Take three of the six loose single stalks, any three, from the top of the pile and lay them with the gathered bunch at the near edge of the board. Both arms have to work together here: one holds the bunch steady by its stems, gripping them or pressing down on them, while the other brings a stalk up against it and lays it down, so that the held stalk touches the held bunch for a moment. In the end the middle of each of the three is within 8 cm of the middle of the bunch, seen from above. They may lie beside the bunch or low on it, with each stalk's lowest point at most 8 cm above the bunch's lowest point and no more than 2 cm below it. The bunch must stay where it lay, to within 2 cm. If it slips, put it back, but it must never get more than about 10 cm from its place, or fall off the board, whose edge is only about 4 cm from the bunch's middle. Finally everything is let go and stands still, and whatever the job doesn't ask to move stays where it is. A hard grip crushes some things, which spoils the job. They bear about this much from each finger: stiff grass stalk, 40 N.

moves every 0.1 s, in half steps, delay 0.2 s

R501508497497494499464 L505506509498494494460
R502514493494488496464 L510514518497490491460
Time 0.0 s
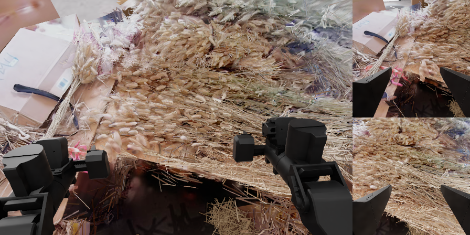C563 R559635309497566575600500504087 L442632298493565576600501508086

R501518491494484494478 L513516521496486487460
R501516491494484494500 L513516521496486487470
R500512494497490497507 L509512514495490491491
R500510494497490497500 L509514514496490493500
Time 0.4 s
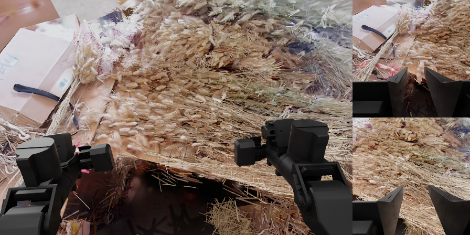C563 R560638307493570571599498512053 L444635302492568573599494516023

R499514492497486497500 L512514517497490491500
R501516491494484496500 L515518520496488489500
R501518491494486494500 L514516523496486487500
R500512494496490495500 L508514518497488491500
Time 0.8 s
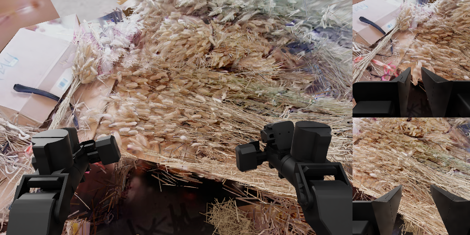C563 R560641306488572568598496521050 L446638305492570571597489523018

R500514494497488497500 L509512516497490491500
R501516491495486497500 L512516517494488489500
R501518491494484496500 L513516521494488489500
R499518492494486494500 L513516521496488489500
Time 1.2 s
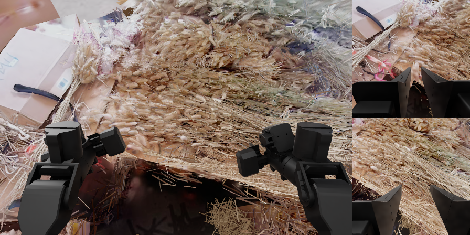C563 R560645304484575565596495529050 L448641309491573568594483531018

R500514494496488495500 L509514516497490491500
R500514494497488497500 L512514517497490491500
R502516493494488496500 L513516519496488489500
R501518491494486496500 L513518521496486489500
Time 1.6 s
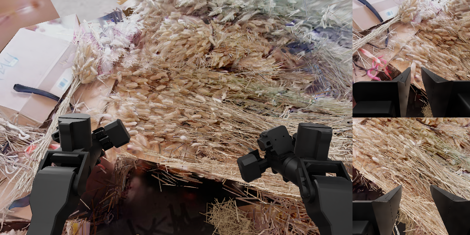C563 R560648303481577560592493538050 L451644312491575565589477539018

R501518491494486496500 L513516521496486489500
R502514493496488495500 L509514516495490491500
R500514494496488495500 L509514516495490491500
R500516494494486496500 L512516517496488489500
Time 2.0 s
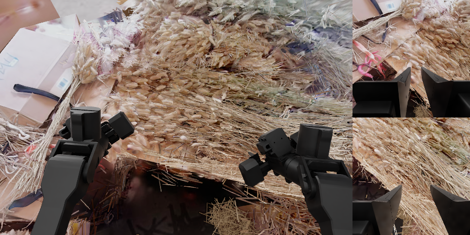C563 R560652301478581555588492546050 L453647316491578562583472547018

R500518494494486496500 L513518521496488489500
R500516494496486495500 L513518521496488487500
R501514496497488497500 L510514518497490491500
R501516496495488497500 L509514516497488491500
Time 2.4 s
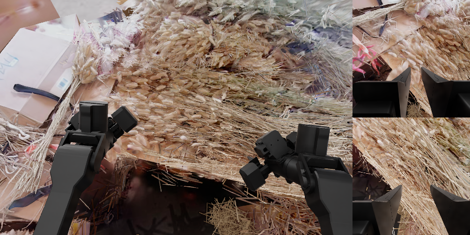C563 R560655300476583550583492555050 L456651320491580559577468555018

R500516494494488496500 L513518519494488489500
R500516494496486495500 L515518520494488489500
R500518494496486495500 L513518519496488489500
R500516494494488496500 L509514516497490491500
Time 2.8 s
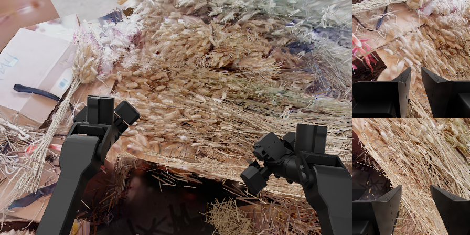C563 R560658299474585545579492561050 L457654323492582557571465561018

R500514494494488496500 L512516517496490489500
R501514496494486496500 L513516519496488489500
R501518496496486495500 L513518519494488489500
R500518494496486495500 L513518519494486489500
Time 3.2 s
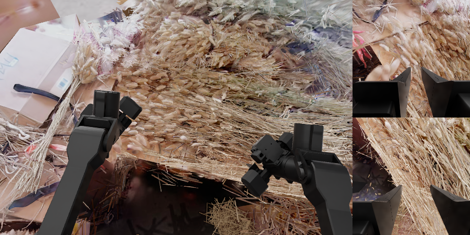C563 R560662297472588538572493569050 L460657327494584554563461568018

R499514496497488497500 L509516516497490491500
R499514496495488497500 L509516516497490491500
R499516496494486496500 L510518518496488489500
R499518496494486496500 L513518521496488487500
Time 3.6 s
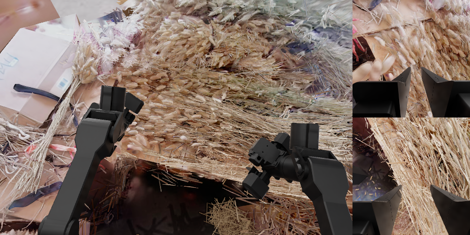C563 R560665296471590534566493575050 L462661330495586551555460573018

R499518496496486495500 L513520519496486487500
R499514498496490495500 L509514516497490491500
R499514496496488495500 L509516516497490491500
R499516496494486496500 L510518518494488489500
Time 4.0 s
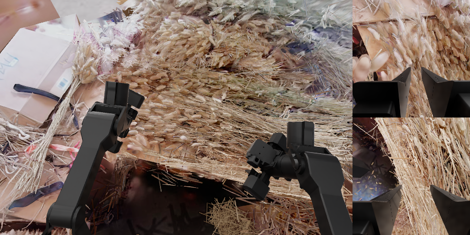C563 R560669295471592528559494581050 L464664334498587549545458578018

R499516498494486496500 L511518520496488489500
R497514499496486495500 L510520518496488489500
R497512499497488497500 L509518514497490491500
R500512500497488497500 L509516514497490491500
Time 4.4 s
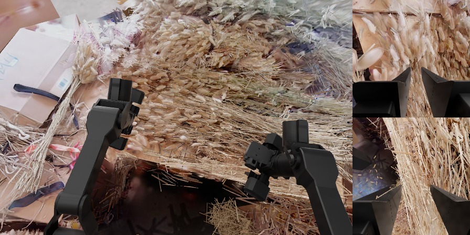C563 R559672294471593521551496586050 L466668337499589546536457583018

R500510500496490495500 L508514512497490491500
R497508499496490495500 L508514512495490491500
R497508499497492497500 L506512511495492491500
R500508500497490497500 L505510509497494492500
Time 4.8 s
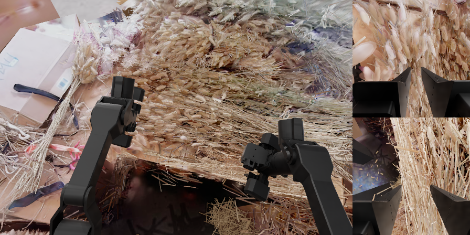C563 R559675294472595516544498590050 L468672340502590544526457586018

R500508500497492499500 L504510507498494494500
R498506501499492498500 L504510507498492494500
R497504499 L504508507498494494500
R498502501499494498500 L502508506498496494500
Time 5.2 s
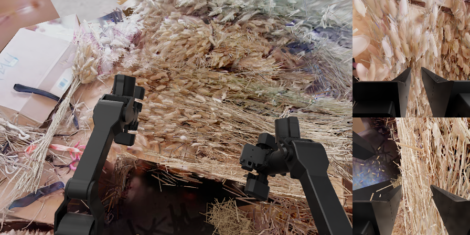C563 R559676294473595512539499592050 L469673342504590542521458588018

R500504500497494497500 L502506506498496494500
R501504502497494497500 L501508504498494494500
R500504500499494498500 L501508504498494494500
R498504501499494498500 L503510503496494495500
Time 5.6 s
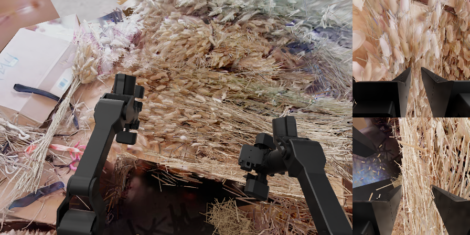C563 R559677294474596510535500594050 L469675343505591542517458589018

R498504501497494499500 L501508504498494494500
R498504501497494499500 L502508506498494494500
R500504500499494496500 L501508504498494494500
R500504500499492496500 L504508505498494494500
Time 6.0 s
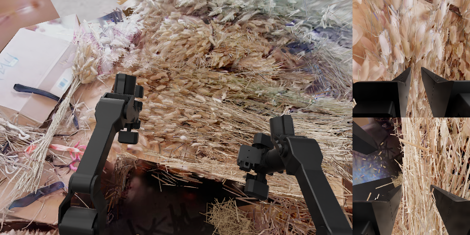C563 R558679294474596507532502595050 L470677343507591540512459590018

R499504503497494499500 L501510504498494494500
R499504503497494499500 L503508503
L501504502
hold
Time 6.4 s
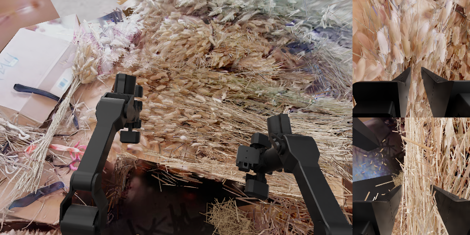C563 R558680293476597504527503596050 L470678344508591540507460591018

hold
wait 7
R495508497 L499500504
R487518494500502500500 L499504509
R482526491 L497506511500498500500
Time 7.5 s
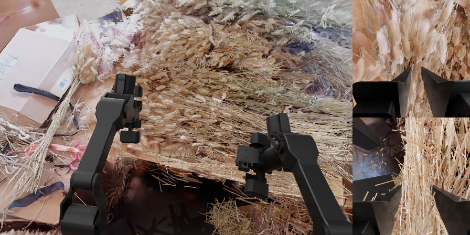C563 R558680294476597504526503596050 L470679345509591540506460591018

R488520496500504500500 L498506507
R493518498 L500510506
R496520499 L499516509
R496524499 L501520508
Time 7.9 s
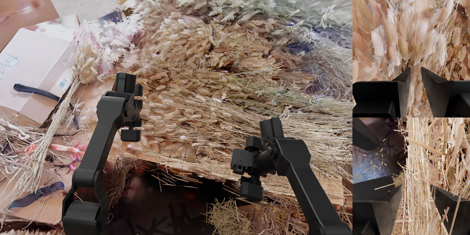C563 R556684293476597504528503596050 L470680346509591540506460591018

R494524502 L501520508
R494522502 L502514506500500500496
R494522500 L502510506
R494522500 L501506504500500500495
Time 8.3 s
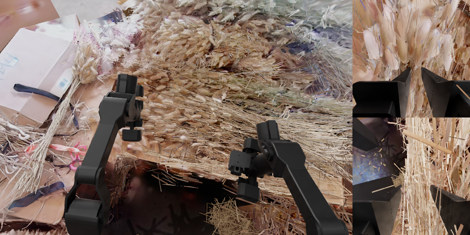C563 R555688293476597504528502596050 L470683348509591540505460591018

R494522502 L498508501498500501496
R494522502500500500495 L500508500498500501495
R494522500500500500495 L501506502500500500495
R496518499500500500492 L499508498498500501496
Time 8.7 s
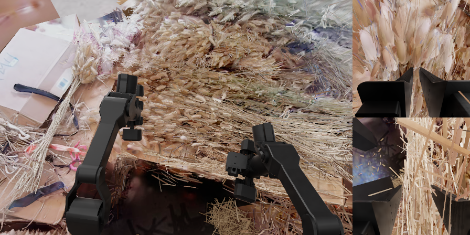C563 R553693293476597504528502596048 L470683349509591540505459591001

R496514501500500500492 L499508498
R498508501500500500492 L499498496
R501504497498500501492 L497492492498500501506
R501502497498500501492 L496488487498506501500
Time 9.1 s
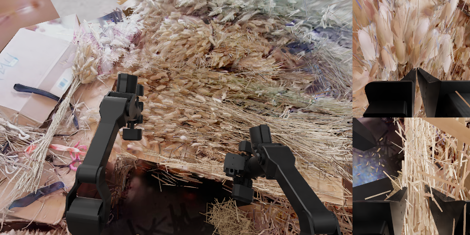C563 R553695293477597505528502596032 L470683349509591540505459591001

R500500500500500500492 L494480483500512500500
R500500500500500500492 L494478483502514499500
R500500500500500500492 L494484483500512500500
R500500500500500500495 L497486484500510500500
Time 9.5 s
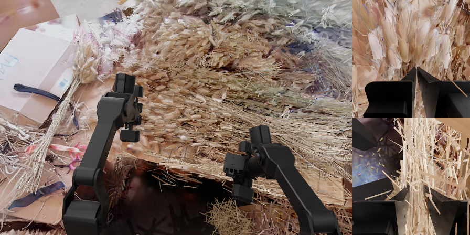C563 R553696293476597504528503596014 L469681345511592539511460591001

R500500500500500500495 L499490492500508500500
R500500500500500500495 L497490492
R500500500500500500495 L497486492500504500500
R500500500500500500495 L497488491
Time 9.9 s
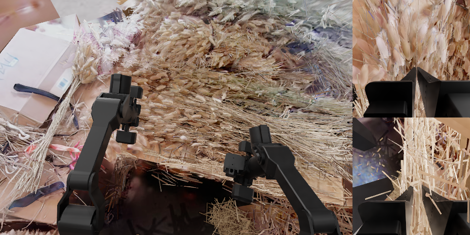C563 R553696293476597504528503596011 L469678343513592538516460590001

R500500500500500500495 L497488491500504500500
R500500500500500500506 L497492492
L497492492
L498492494500502500500
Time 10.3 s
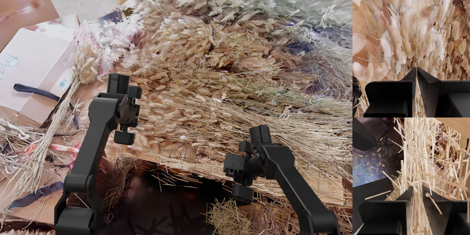C563 R553696293476597504528503596010 L469676342514592538517460590001

L497492492
L497492492500504500500
L496492493
L498492494
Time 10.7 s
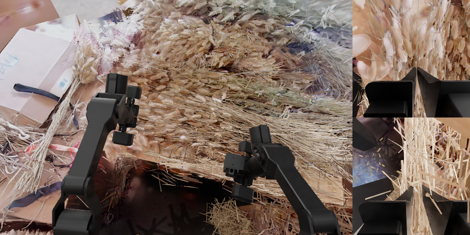C563 R553696293476597504528503596010 L468674341515592538519460590001

L498494494500502500500
L498494494
L498494494500504500500
L500492494
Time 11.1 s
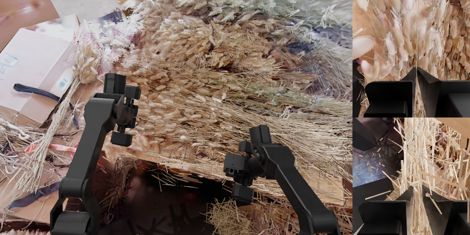C563 R553696293476597504528503596010 L468673340515591537520460590001

L498492494
L499494496
hold
hold
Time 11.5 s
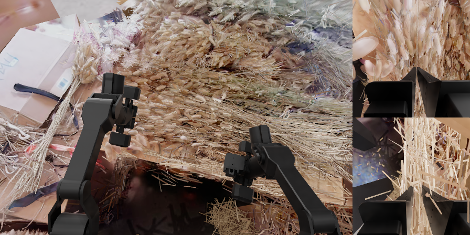C563 R553696293476597504528503596010 L468672339516591537521460589000

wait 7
L519508494496502501500
L573524473488500502500
L632540447480498504500
L669552420476496510500
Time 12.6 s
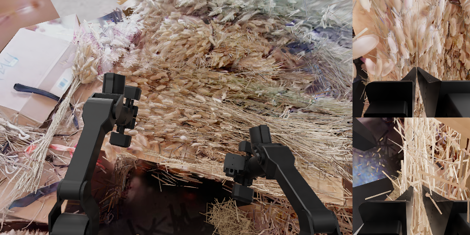C563 R553696293476597504528503596010 L471672338516592536522461590000

L667552406479496513500
L638542408484498514500
L584526436491498509500
L531512473497498505500
